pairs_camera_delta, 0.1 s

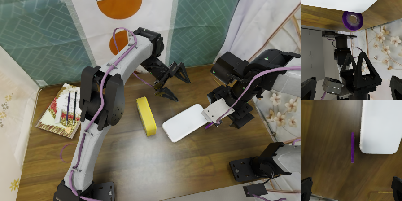R 254 45 561, 1 48 88, -53 -74 42, 88. L 112 -39 581, 76 62 18, 55 -76 34, 86. Camera 665, 0 -47 -88

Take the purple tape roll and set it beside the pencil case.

R: position x=-2 y=-3 z=-3 rotation rx=+0.6 ry=-0.3 rz=+0.2 grip=+1 | L: position x=+0 y=+0 z=+0 rotation rx=+0.1 ry=+0.1 rz=+0.0 grip=+1
